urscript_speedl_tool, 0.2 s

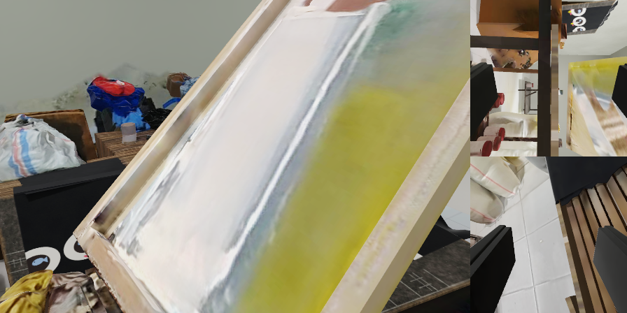R -453 713 2020, -52 61 -60, -24 57 79, 46. L 759 663 1025, -48 0 -88, 0 -100 0, 71. Camera 1394, 0 34 94, 100 0 0

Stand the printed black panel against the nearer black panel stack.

speedl(in_tool([-0.405, -0.492, 0.074, 1.04, -0.44, 0.21]), a=5) # right
rq_move(88) # right
speedl(in_tool([0.000, 0.000, 0.000, 0.00, 0.00, 0.00]), a=5) # left
rq_move(0) # left
